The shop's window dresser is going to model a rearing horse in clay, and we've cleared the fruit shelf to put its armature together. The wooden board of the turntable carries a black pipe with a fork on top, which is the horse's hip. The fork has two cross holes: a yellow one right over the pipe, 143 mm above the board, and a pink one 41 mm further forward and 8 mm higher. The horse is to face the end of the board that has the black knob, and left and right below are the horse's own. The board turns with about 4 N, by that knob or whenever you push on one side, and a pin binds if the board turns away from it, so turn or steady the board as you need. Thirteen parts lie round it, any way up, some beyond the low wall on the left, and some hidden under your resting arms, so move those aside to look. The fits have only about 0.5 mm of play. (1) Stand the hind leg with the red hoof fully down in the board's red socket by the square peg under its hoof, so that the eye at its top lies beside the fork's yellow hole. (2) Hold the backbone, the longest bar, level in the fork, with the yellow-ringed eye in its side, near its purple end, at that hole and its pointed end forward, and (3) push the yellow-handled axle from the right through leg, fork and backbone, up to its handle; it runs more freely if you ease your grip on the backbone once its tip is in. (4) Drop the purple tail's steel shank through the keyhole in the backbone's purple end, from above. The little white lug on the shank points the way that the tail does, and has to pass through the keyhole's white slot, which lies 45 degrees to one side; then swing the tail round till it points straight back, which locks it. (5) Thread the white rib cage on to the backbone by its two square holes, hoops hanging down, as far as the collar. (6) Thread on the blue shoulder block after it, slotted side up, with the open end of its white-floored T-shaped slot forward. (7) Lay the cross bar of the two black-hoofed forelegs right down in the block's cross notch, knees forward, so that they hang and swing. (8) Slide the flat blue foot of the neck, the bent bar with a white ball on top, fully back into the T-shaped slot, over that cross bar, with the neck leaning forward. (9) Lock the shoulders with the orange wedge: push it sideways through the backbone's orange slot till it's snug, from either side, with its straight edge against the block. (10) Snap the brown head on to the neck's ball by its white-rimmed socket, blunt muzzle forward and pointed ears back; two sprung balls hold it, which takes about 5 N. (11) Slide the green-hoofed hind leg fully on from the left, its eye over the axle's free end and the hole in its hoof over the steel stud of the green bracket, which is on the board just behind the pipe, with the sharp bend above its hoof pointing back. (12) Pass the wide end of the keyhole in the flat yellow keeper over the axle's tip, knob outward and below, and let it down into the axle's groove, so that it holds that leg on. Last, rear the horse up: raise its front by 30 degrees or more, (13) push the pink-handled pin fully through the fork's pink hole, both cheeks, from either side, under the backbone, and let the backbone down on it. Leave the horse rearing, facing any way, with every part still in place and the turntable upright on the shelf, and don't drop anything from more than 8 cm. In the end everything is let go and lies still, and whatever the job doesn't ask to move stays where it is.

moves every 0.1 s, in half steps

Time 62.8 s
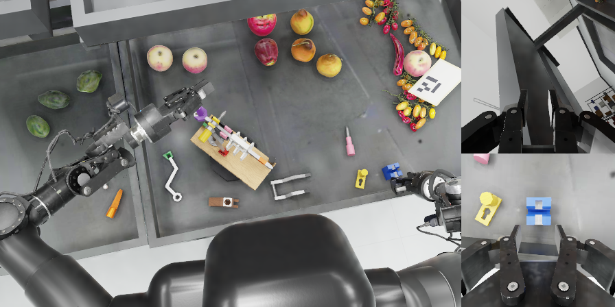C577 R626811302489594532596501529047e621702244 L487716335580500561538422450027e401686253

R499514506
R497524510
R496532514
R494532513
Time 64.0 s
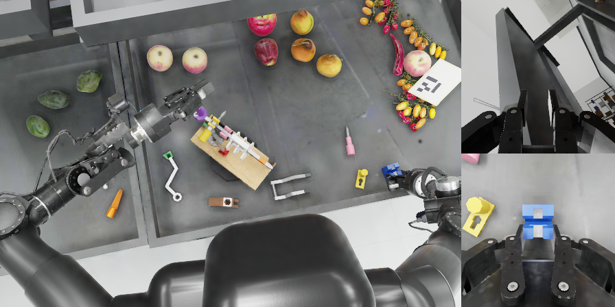C577 R625820305488594533595501530037e611711251 L487716335580500561538422450027e401686253

hold
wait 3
R502492498
R502484498
R494466497
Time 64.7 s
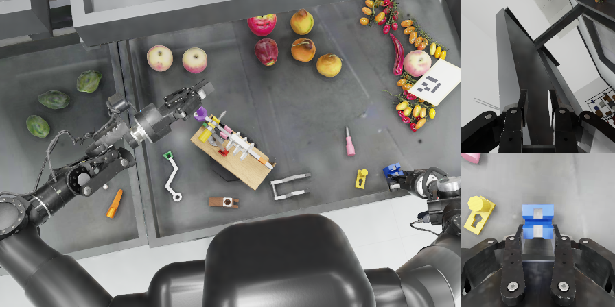C577 R625818305489594533596501530037e615708249 L487716335580500561538422450027e401686253

R487454494500498500490
R463444488500490500490
R441438487500486500490
R407438484500482502490
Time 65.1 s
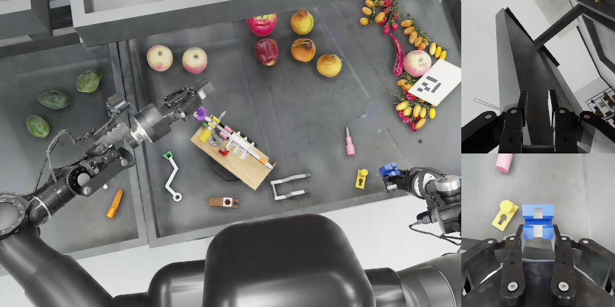C577 R616807303488594532593500536037e624698243 L487716335580500561538422450027e401687253

R389440483500478500490
R375442481500476502490
R375440483500474502490
R375440483500474500490
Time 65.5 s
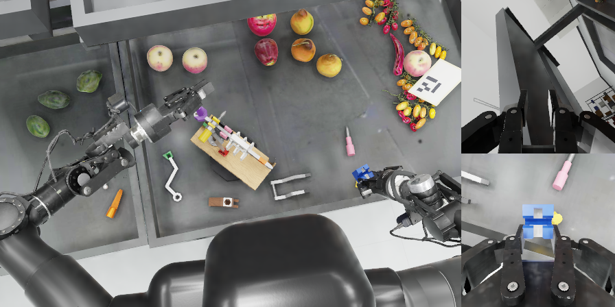C577 R593795298483594528586500551037e627692241 L487716335580500561538422450027e401687253

R374440487502476500490
R373438487502476502490
R371438487502474502490
R368438488502474502490e478496567
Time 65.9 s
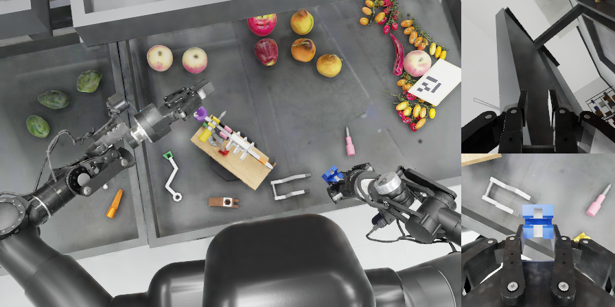C577 R568783294479595525577500564037e625693247 L487716335580500561538422450027e401687253

R369440486502474502490e469478599
R377440496504474501490
R381442500504474503490
R402454504504480501490
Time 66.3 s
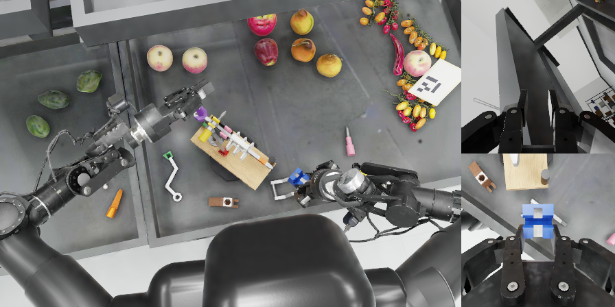C577 R544773292475595521566501575037e617690265 L487716335580500561538422450027e401687253

R422464509504484501490
R450480509502490500490e463482547
R474490510
R491496509
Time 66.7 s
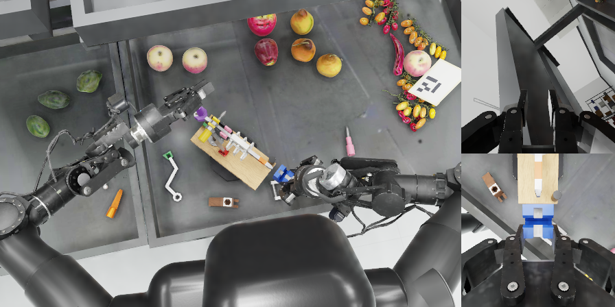C577 R536769293474594520561500579037e610688273 L487716335580500561538422450027e401687253

R493498503
hold
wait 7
R500500502499502504490
R495500505
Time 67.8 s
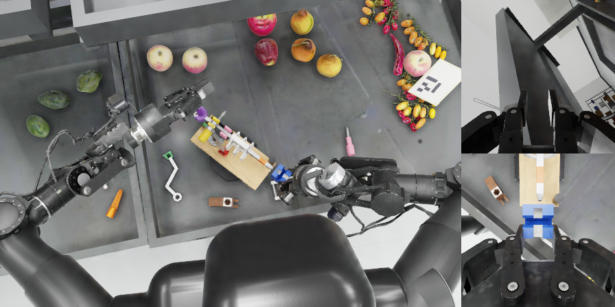C577 R535769293473594520562501579037e609688274 L487716335580500561538422450027e401687253

R495500509500504502490e489474519
R484500512e480468527
R481498517
R480498515
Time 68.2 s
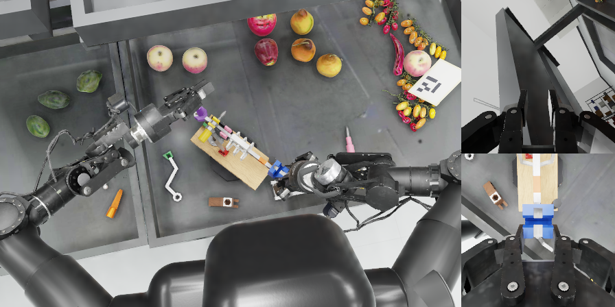C577 R532769296473594521563501578037e606684278 L487716335580500561538422450027e401687253

R482498511
R489498508e481472519
R491498507e483464522
R497498506
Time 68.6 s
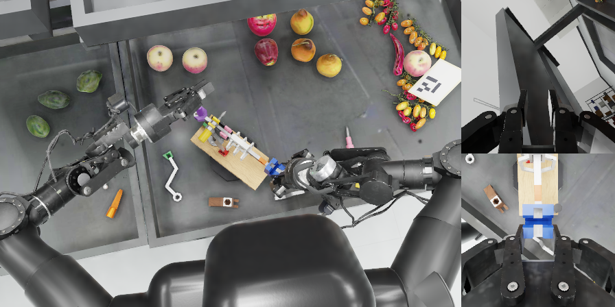C577 R530769297473594521563501578037e603681281 L487716335580500561538422450027e401687253

R497498504
hold
hold
R493500503
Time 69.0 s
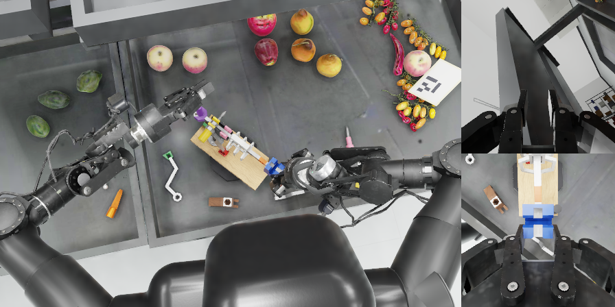C577 R530769297473594521563501578037e602680281 L487716335580500561538422450027e401687253

R491500507
R482500511
R475498517e466474523
R468498524e455466530
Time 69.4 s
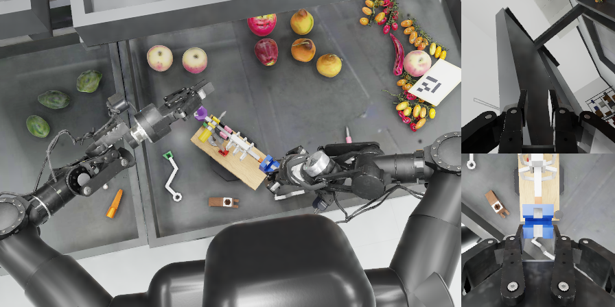C577 R526770300473594520563502577037e598679284 L487716335580500561538422450027e401687253

R465496531
R463498529
R463498529500498500490
R470498524e457472518
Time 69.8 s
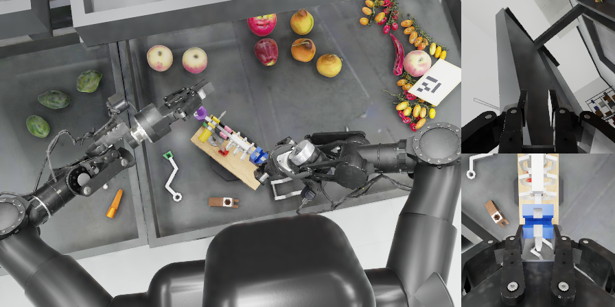C577 R520770305473594520563502578037e590677288 L487716335580500561538422450027e401687253

R475496519e459464516
R486496512
R493498507
R495500503e487484504
